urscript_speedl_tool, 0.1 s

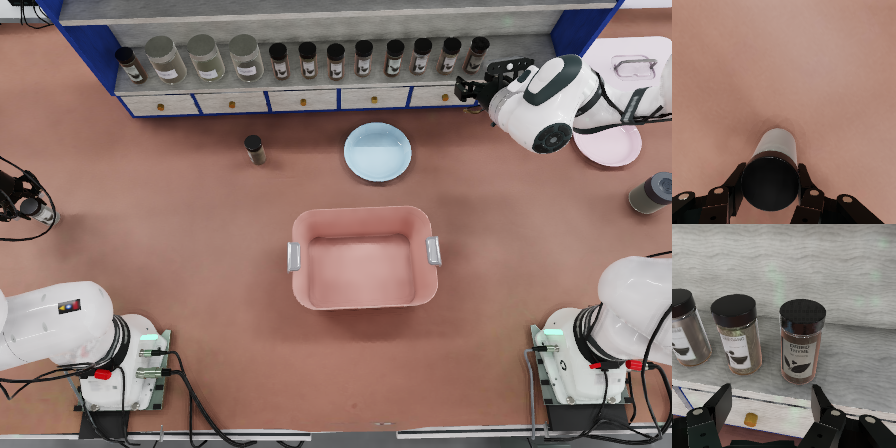R 338 870 713, -18 52 83, 98 2 20, 71. L -757 964 401, 0 100 1, 59 0 80, 46. Camera 1045, -1 94 35, 100 1 0

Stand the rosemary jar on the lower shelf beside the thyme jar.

speedl(in_tool([-0.006, -0.104, -0.016, 0.03, 0.03, -0.02]), a=5) # right
rq_move(49) # right
speedl(in_tool([-0.003, 0.006, -0.107, 0.00, 0.00, 0.00]), a=5) # left
rq_move(239) # left
